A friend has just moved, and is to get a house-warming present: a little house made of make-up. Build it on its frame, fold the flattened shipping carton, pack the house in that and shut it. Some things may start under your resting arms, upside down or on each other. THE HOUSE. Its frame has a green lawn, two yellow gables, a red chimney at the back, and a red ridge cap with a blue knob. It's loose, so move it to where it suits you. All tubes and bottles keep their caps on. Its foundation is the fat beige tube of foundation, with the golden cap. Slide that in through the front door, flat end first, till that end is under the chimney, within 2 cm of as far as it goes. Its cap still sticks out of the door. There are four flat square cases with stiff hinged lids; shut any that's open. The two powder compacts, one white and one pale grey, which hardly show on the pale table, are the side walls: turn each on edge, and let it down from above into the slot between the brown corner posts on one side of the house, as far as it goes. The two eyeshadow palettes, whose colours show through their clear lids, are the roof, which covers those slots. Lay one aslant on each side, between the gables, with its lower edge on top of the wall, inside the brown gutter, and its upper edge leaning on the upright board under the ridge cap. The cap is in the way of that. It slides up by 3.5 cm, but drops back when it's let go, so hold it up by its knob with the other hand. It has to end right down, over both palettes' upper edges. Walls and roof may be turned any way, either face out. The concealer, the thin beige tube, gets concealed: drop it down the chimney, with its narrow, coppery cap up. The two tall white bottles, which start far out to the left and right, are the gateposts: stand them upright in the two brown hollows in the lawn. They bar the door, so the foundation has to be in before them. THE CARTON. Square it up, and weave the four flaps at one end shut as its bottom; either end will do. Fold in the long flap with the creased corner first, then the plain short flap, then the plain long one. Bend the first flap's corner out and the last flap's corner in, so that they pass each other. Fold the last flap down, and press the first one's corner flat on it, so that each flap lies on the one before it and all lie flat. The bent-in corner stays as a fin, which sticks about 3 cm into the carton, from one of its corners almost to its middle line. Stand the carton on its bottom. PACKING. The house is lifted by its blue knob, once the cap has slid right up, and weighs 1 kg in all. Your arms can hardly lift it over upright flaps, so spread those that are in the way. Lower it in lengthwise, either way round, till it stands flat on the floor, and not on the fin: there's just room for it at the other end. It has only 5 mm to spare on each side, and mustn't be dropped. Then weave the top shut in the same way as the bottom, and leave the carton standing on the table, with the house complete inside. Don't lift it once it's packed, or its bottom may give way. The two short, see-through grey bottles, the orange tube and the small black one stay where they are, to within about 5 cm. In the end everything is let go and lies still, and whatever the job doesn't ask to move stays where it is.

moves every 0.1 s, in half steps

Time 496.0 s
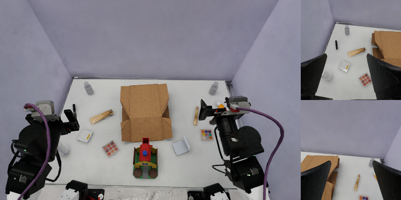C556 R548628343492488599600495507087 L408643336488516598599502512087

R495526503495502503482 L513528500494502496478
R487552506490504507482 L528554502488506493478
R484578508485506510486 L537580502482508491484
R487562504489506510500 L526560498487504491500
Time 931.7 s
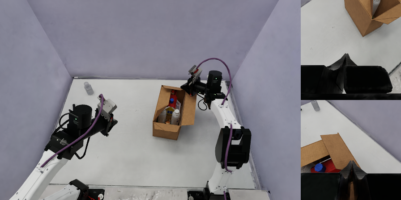C556 R532688403426528562564500577000 L455672342560547564573500432000

R480538456491498500500 L487530495494496505500
R483554457487500500500 L487528495496496504500
R486566458482500500500 L488526495495498503500
R487580455478502500500 L489526496495498503500
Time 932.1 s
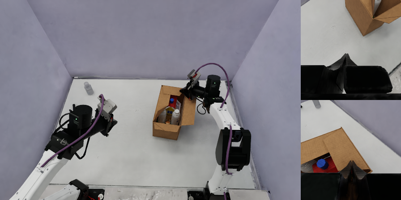C556 R531692401426528561564500577000 L455672342560548565574500432000

R489568461478502500500 L489526496
R488562463476502501500 L489526496495498503500
R488562463473502500500 L489526496496498504500
R488562463473502500500 L489526496496498504500
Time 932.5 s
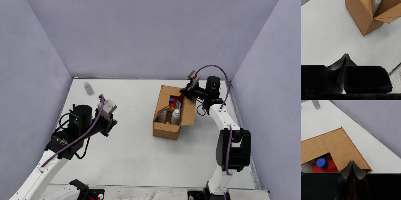C556 R531693400426527562564499577000 L455672342560548565574500432000

R488538468482500500500 L489526496495498503500
R486518471489498501500 L489526496495498503500
R486504476494498501500 L489526496
R484496477498498501500 L489526496496498504500
R487486478 L489526496496498504500
R489478478 L489526496495498503500
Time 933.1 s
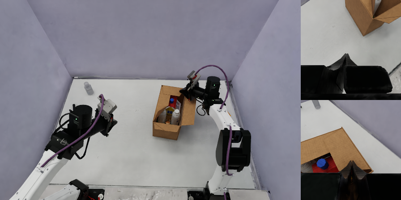C556 R531692400426527562564499577000 L455672342560548565574500432000

R492472479 L489526496
R493468481 L489526496
R494464483 L489526496496498504500
R495458485 L489526496
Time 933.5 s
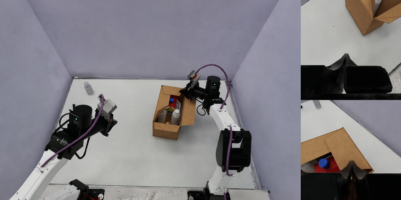C556 R531692400426528562564500577000 L455672342560548565574500432000

R495454485 L489526496
R495454485 L489526496
R496460484 L489526496
R496464484 L489526496
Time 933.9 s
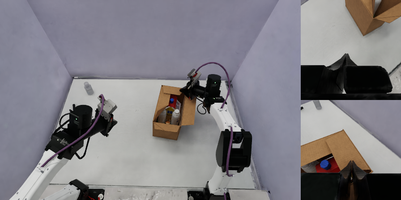C556 R530690400426528562564500577000 L454673342559549564574500432000

R496470484 L489522496
R495470485 L492512497
R496470487 L496500497
R496468487 L498496496
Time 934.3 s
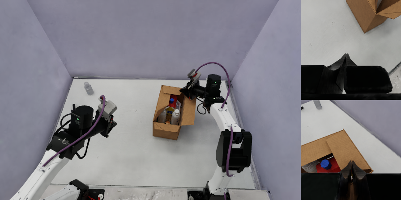C556 R530690400426528561564501577000 L453676342558551564574499433000

R496468487 L498496496
R496468487 L498496496
R496468487 L498496496
R496468487 L498496496
R496468487 L499496498
R496470488
R496478493
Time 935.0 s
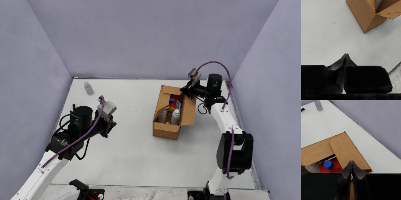C556 R530686398426527562564499577000 L453675341558550564574499433000

R497492495
R496506497
R497512499
R497512499
R497512499
R497512499
R497512499
R497512499
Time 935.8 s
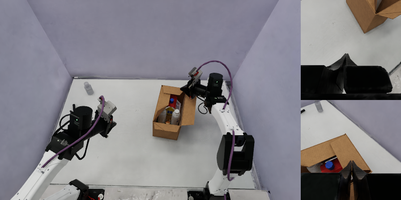C556 R530684398426526562564498577000 L453675341558550564574500433000

R497512499
R497512499
R497510499
R497512499
R527502496494508505500
R556494492488518508500
R577488489486524512500
R594488478484530512500
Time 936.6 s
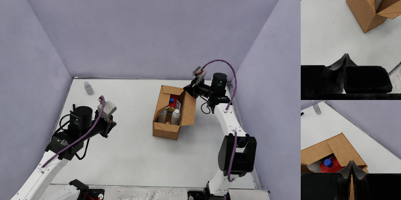C556 R537682398429526566569503573000 L453675341558550564574500433000

R597492465481534516500
R573508464480528514500
R566524454478532518500
R563536447477536520500
